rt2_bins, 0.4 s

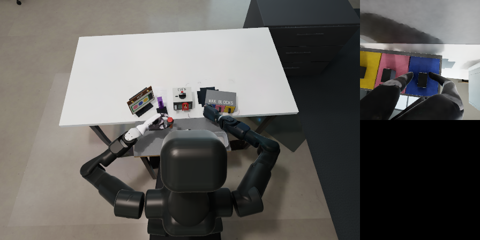R 567 -167 44, 78 -23 -58, 20 97 -12, 26, tips 1 94 167, 0 141 179, -12 94 122, -29 102 125, -46 106 121. L 403 75 202, -29 -96 -4, 95 -29 14, 22, tips -2 108 157, -2 156 162, 11 110 106, 31 106 108, 49 108 108. Camera -92 20 1174, 46 0 -89, -2 -100 -1

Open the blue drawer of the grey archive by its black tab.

0 128 129 128 128 128 129 165 128 128 128 128 128 128 128 128 128 128 128 128 128 128 128 128 128 127 128 129 128 255 128 128 128 128 128 128 128 128 128 128 128 128 128 128 128
